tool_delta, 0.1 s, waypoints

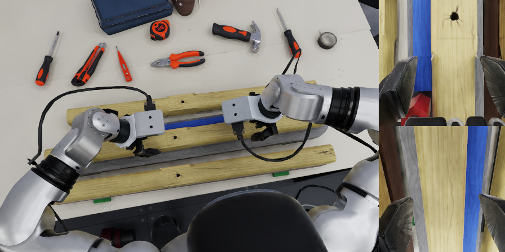R 144 580 187, -15 99 -4, -15 1 99, 65. L -78 583 155, 55 83 9, 17 -1 -99, 62. Camera 682, 0 95 30, 100 0 0

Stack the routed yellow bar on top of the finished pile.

R508497500501502498501 L514501483498501501504
